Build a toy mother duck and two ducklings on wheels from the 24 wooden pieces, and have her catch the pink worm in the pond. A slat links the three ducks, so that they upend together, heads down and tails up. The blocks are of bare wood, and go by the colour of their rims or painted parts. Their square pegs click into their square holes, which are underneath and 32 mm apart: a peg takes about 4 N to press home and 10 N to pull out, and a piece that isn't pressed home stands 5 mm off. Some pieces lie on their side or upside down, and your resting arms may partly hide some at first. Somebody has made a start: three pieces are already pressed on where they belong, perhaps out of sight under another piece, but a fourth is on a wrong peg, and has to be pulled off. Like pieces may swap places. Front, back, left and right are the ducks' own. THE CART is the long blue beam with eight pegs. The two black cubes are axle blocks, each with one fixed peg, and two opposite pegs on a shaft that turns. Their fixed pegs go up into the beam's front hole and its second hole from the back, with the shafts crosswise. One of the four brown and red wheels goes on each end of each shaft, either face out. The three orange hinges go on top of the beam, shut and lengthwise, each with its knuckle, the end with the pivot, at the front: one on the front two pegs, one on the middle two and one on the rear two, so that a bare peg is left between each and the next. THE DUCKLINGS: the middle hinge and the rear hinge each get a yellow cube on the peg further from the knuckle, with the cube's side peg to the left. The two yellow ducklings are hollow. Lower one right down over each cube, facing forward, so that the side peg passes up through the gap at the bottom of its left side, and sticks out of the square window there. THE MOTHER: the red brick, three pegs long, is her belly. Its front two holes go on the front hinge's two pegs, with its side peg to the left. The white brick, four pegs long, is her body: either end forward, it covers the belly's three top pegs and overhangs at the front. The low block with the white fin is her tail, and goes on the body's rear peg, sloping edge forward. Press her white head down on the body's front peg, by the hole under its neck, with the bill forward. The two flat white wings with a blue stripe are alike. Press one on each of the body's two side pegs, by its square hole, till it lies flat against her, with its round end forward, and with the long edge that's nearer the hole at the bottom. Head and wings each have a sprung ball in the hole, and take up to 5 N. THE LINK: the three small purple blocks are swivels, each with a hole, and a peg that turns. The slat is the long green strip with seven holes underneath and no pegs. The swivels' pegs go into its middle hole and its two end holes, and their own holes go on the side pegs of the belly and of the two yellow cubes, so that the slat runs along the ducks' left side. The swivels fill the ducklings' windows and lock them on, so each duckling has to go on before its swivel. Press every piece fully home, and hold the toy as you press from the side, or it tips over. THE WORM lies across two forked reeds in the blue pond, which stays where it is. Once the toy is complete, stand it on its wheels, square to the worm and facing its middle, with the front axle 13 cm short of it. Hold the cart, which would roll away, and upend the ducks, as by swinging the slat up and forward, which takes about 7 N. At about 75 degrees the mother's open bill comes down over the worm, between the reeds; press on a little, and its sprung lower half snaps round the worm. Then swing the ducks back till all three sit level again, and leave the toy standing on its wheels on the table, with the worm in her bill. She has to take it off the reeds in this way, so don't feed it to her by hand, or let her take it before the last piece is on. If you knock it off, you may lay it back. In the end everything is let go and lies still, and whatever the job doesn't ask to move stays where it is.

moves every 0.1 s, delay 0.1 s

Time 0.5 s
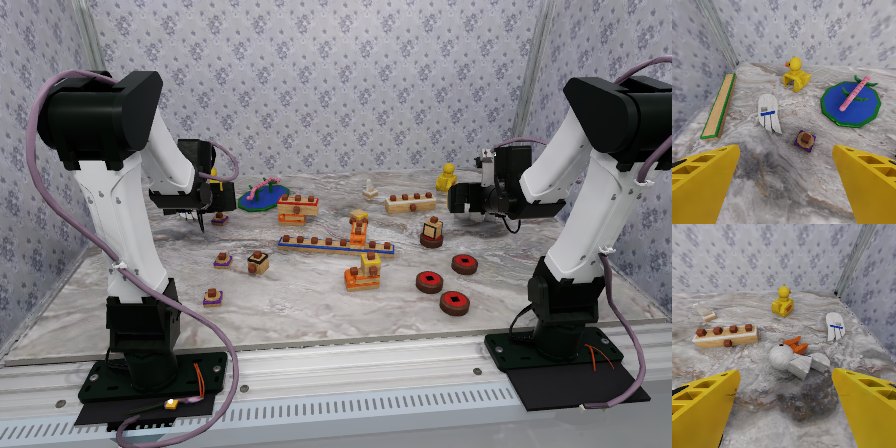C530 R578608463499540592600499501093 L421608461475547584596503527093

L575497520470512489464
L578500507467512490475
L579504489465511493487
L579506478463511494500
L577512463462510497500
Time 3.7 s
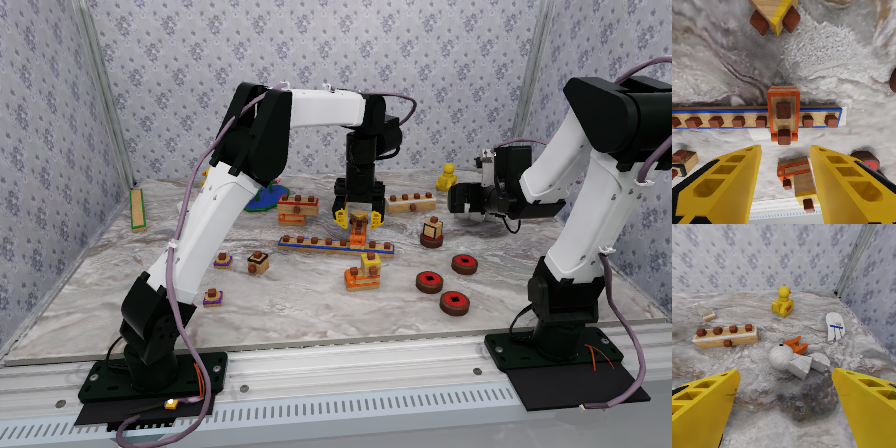C530 R578608463499540592600499501093 L510614438500600499599499486048

L500498501
L500498501
L500498501
L500498501
L500498501
L500498501
L501498501
L500505502
L500511502
L500512502
L500514501
L501512502501500500500
L501512502
L500513502
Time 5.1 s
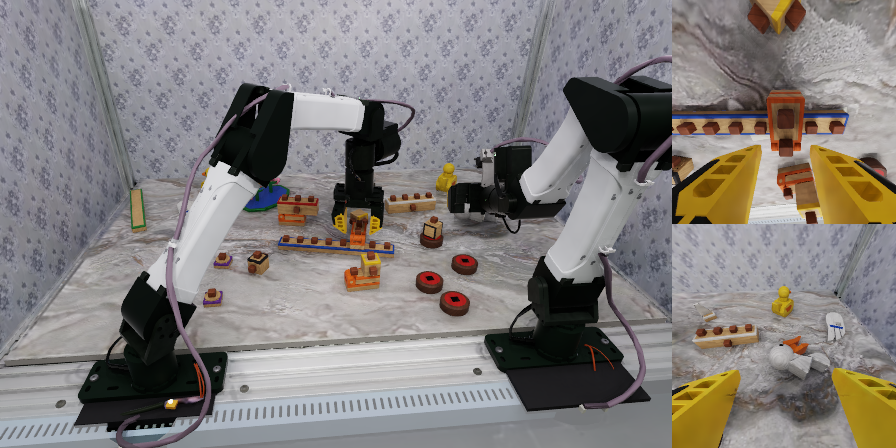C530 R578608463499540592600499501093 L509617439501600499599499487048

L499512501
L499513501
L499513502
L499513501
L499512500
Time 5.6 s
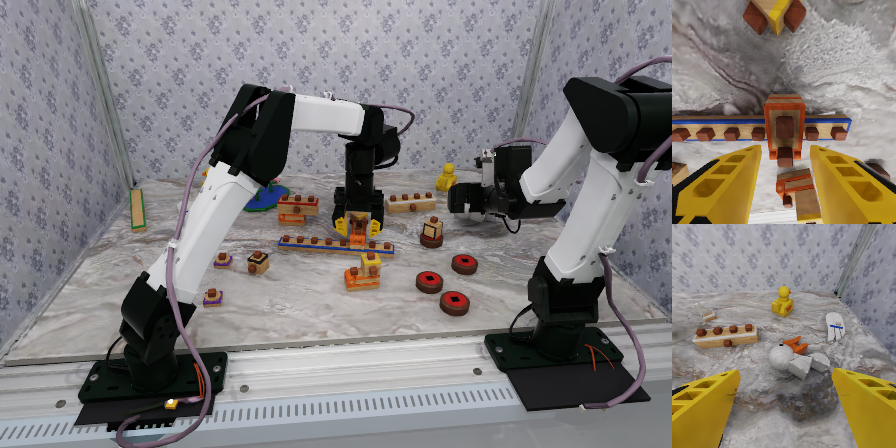C530 R578608463499540592600499501093 L510619439501600500599499487048

L499509500
L499508500
L499508500
L499508499
L499507499
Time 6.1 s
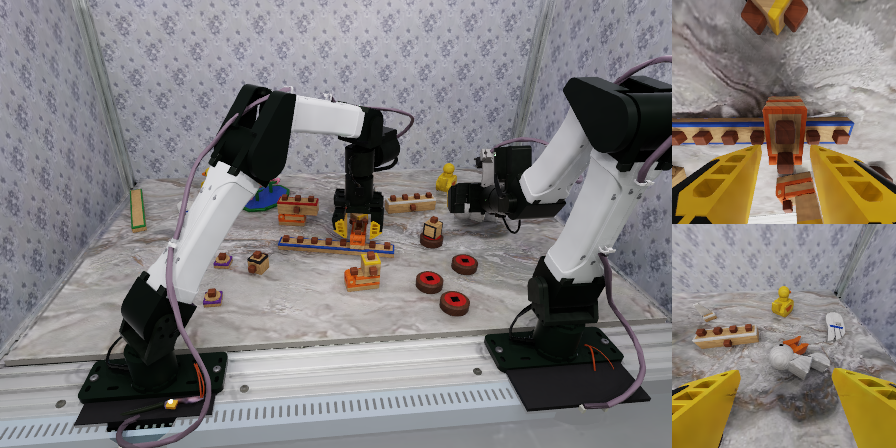C530 R578608463499540592600499501093 L510620440501600500599499487048

L499506499
L499504500
L500503500
L500502499
L500502499
